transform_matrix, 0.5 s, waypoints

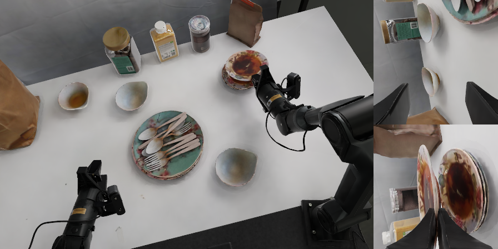R 443 -253 92, 92 7 -37, -37 -4 -93, 2. L 252 252 151, 88 -17 -45, -43 13 -89, 50. Camera -19 -13 838, 44 1 -90, -23 -97 -12
right matrix: 0.080 -0.373 0.924 0.443 -0.997 -0.037 0.072 -0.253 0.007 -0.927 -0.375 0.092; gripper: 0.002
left matrix: -0.208 -0.431 0.878 0.252 -0.977 0.134 -0.166 0.252 -0.046 -0.892 -0.449 0.151; gripper: 0.050

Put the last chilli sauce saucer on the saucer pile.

right matrix: 0.106 -0.364 0.925 0.461 -0.994 -0.037 0.100 -0.245 -0.002 -0.931 -0.366 0.080; gripper: 0.000
left matrix: -0.213 -0.434 0.875 0.252 -0.976 0.137 -0.169 0.252 -0.047 -0.890 -0.453 0.151
